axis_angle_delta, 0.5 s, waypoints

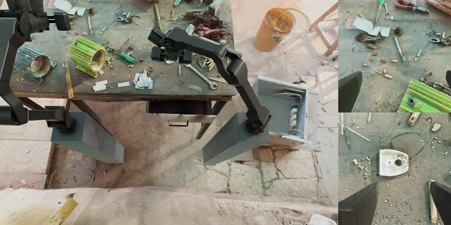R 325 -50 57, 33 -3 -94, -11 -99 0, 51. L 355 423 283, 77 -2 -64, -1 -100 2, 86. Camera -263 -21 920, 34 -1 -94, 0 -100 1

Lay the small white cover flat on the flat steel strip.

right position: 2.0 1.2 -0.5; rotation: -0.02 -0.43 -0.90 0.7; gripper: 5.8
left position: 0.0 0.0 0.0
